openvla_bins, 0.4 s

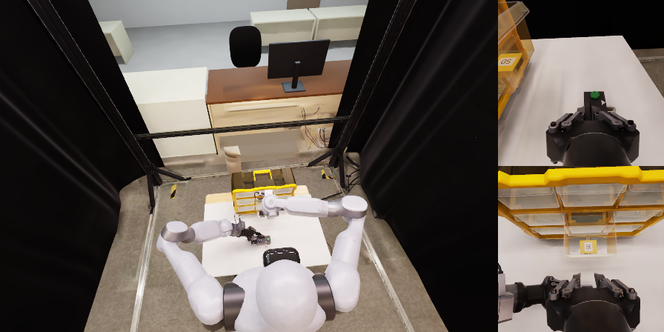R 103 299 1237, 1 41 91, 100 -8 3, 27. L 85 459 1347, 78 35 51, 7 77 -63, 13. Camera 1383, -3 -63 -78

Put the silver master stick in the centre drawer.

130 171 137 128 129 129 63 128 128 128 128 128 128 5
